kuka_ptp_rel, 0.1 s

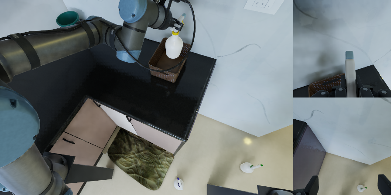R joints -74 -55 -111 -78 83 14, 379 -553 436, 47 -1 -88, 0 -100 1, 88. L joints -116 -115 -88 -16 84 6, 656 -16 323, 64 -46 -62, -58 -81 0, 15. Camera 62 -2 771, 44 13 -89, 14 -99 -7

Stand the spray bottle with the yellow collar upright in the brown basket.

L: PTP_REL {A1 1.32, A2 -0.93, A3 1.28, A4 -0.35, A5 -0.85, A6 0.80}
L: GRIP(0.5)
